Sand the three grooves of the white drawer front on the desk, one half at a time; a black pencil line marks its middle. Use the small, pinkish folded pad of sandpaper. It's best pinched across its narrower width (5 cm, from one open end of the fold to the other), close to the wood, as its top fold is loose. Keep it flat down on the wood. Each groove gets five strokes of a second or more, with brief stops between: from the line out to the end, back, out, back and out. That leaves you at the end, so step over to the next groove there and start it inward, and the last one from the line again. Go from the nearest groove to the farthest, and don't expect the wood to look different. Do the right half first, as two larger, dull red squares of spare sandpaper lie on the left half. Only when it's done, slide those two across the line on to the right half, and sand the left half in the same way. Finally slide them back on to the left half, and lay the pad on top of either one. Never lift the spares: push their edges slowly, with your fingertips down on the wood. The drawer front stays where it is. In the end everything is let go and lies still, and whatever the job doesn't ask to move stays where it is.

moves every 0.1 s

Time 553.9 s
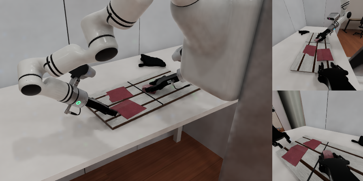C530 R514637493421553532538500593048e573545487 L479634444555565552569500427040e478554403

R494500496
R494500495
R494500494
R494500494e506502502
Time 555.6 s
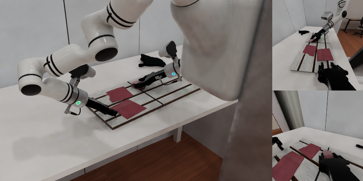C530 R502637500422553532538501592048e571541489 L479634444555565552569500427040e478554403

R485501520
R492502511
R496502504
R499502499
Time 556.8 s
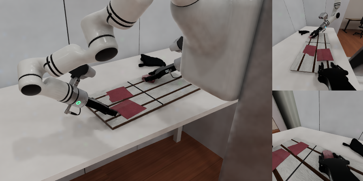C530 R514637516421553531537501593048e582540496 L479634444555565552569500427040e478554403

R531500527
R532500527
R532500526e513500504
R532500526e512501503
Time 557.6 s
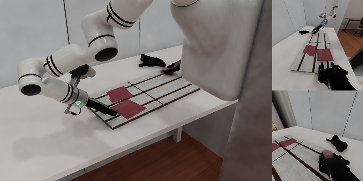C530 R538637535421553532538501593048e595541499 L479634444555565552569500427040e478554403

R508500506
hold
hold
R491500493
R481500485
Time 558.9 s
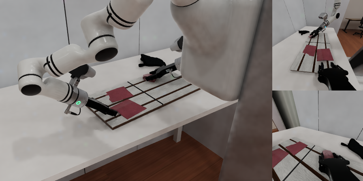C530 R514637517422553533538500592048e578540494 L479634444555565552569500427040e478554403

R469501474
R470501475
R470500474
R475500478
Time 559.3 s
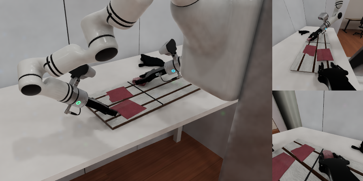C530 R503637508421553533538500592048e571540489 L479634444555565552569500427040e478554403

R480501482
R490500491
R496500495
hold
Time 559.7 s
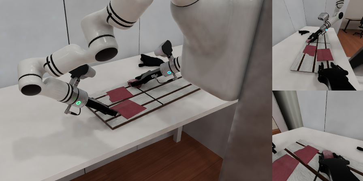C530 R499637505421553532538500592048e569541488 L479634444555565552569500427040e478554403

hold
R511500508
R523500517
R530500526
R531500526
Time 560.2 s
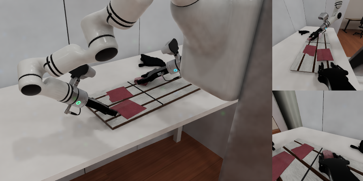C530 R507637511421553531537501593048e573540491 L479634444555565552569500427040e478554403

R531500525
R531500525
R530500526
R530500526
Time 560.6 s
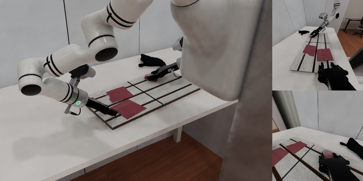C530 R519637520421553531537501593048e581540495 L479634444555565552569500427040e478554403

R531500525
R531500525
R531500525
R531500525
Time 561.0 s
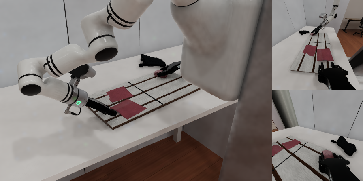C530 R531638529421553531538501593048e588541498 L479634444555565552569500427040e478554403

R530500524
R528500522e515504501
R517500513e507503499
R505500504
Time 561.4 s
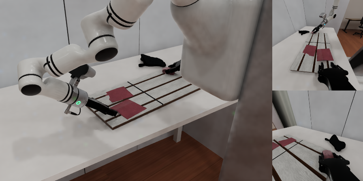C530 R540638536421553532538500593048e593542498 L479634444555565552569500427040e478554403

hold
hold
R490500492
R479500484
R470500476
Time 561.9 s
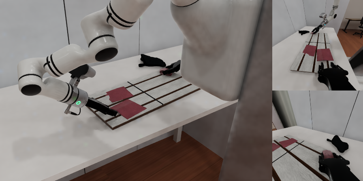C530 R535638532421553533538500592048e590542498 L479634444555565552569500427040e478554403

R470500476
R470500476
R470500476
R469500475
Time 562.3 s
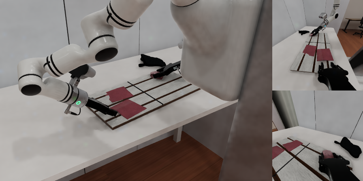C530 R525637524421553533538500592048e583540496 L479634444555565552569500427040e478554403

R469500475e474498487
R470500475e474499486
R469500474
R469500474
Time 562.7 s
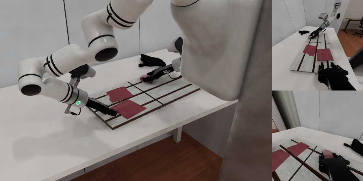C530 R511637514421553533538500592048e573540491 L479634444555565552569500427040e478554403

R470500475
R470501475
R476501479
R481501483
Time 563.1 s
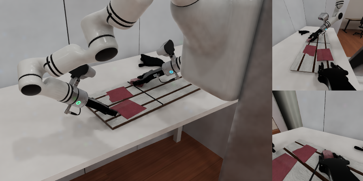C530 R501637506421553532538500592048e567540486 L479634444555565552569500427040e478554403

R490500491
R496500495e502500502
Re503500504
R502501502
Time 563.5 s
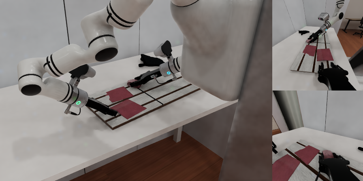C530 R498637504421553532538501593048e567541486 L479634444555565552569500427040e478554403

R512501510
R522500518
R529500524
R530500525
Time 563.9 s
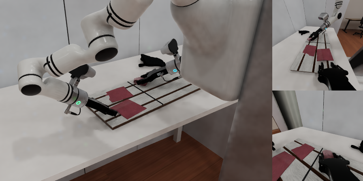C530 R507638510421553531537501593048e571540490 L479634444555565552569500427040e478554403

R530500525
R530500525
R530500525
R531500526
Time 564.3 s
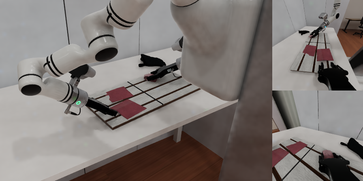C530 R518638519421553531537501593048e579540494 L479634444555565552569500427040e478554403

R531500525
R531500525
R528500523
R519500516
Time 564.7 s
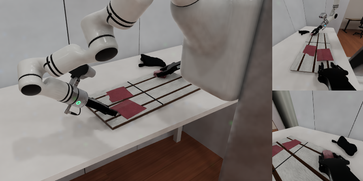C530 R529638528421553532538501593048e586541497 L479634444555565552569500427040e478554403

R515500512
R514500511
R515500512
R512500510
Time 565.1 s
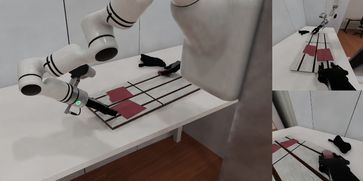C530 R535638532421553532538501593048e590542498 L479634444555565552569500427040e478554403

R510500508
R509500507
R507500506
R506500505
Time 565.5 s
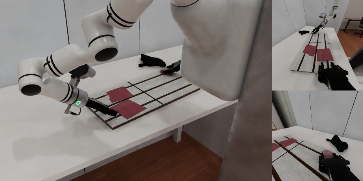C530 R537638534421553532538501593048e592542498 L479634444555565552569500427040e478554403

R506500504
R506500504
R506500505
R504500504
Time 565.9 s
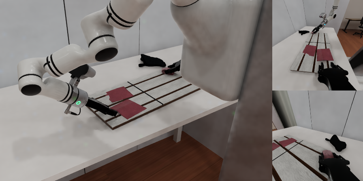C530 R539638535421553532538501593048e593543498 L479634444555565552569500427040e478554403

R503500502
hold
Re496500499
Re496500499
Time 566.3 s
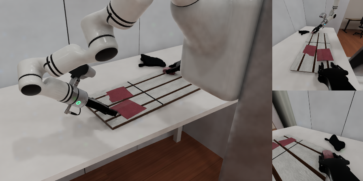C530 R540638536421553532538500593048e593543498 L479634444555565552569500427040e478554403

R498500499
hold
hold
hold
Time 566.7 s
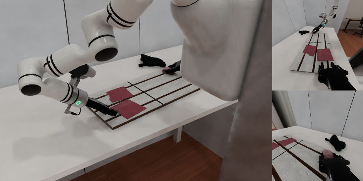C530 R540638536421553532538500593048e593543498 L479634444555565552569500427040e478554402

L502505502
L505510504
L505510504500499499500
L505508503
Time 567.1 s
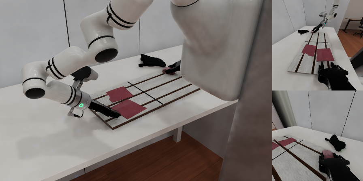C530 R540638536421553532538500593048e593543498 L481637445555565552569500427040e478555402

L504505504501500499500
L506503505502500499500
L507501507502499498500
L509501508
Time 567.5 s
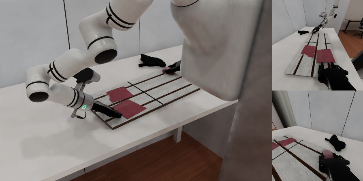C530 R540638536421553532538500593048e593543498 L483638447556563554569500428040e478555401

L511500509502500498500
L512499510502500498500
L512500510502500498500
L513501509502500498500
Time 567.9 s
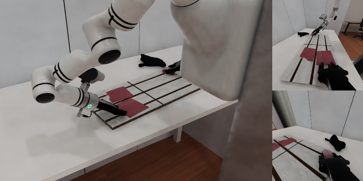C530 R540638536421553532538500593048e593543498 L488638451558560555569500428040e480556402

L513501509
L513500510502500498500
L513500510e502499504
L512500509502500498500
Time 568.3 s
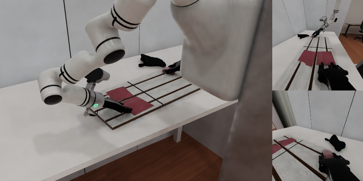C530 R540638536421553532538500593048e593543498 L492638455559557557570500428040e482556404

L512502507
L512501508
L512501509
L514500510
